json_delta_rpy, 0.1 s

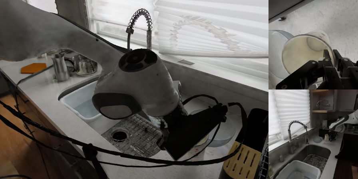R 507 -425 125, 42 -19 -89, -82 33 -46, 8. Camera 138 -559 549, 63 57 -52, 66 -75 -2

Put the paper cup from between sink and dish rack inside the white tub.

{}
